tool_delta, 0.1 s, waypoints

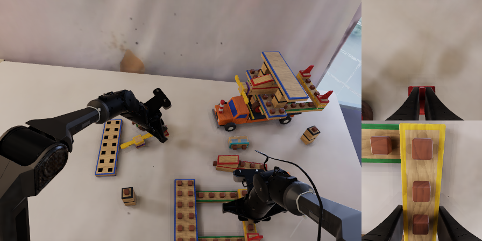R 190 701 200, 0 100 -1, 100 0 1, 31. L -60 655 472, 43 87 26, 51 0 -86, 5. Camera 733, 0 79 61, 100 0 0

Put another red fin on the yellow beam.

R501499497499499499518 L509515492500500500495
